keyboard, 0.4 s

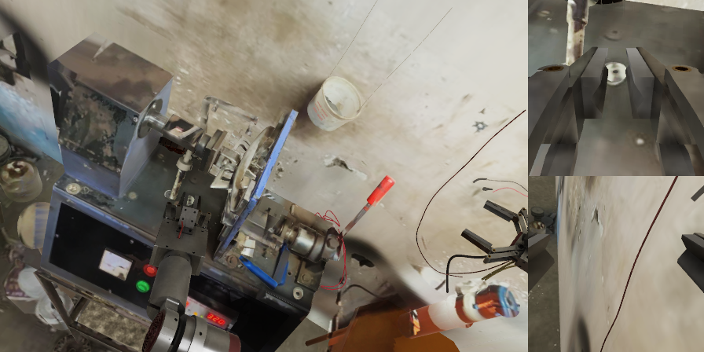R 712 612 381, -60 38 70, 63 -32 71, 82. L 75 710 365, 11 55 82, 99 0 -13, 13. Camera 745, 27 81 52, 95 -31 0

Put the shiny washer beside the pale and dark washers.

L> a1 f1 w4 q2 x1
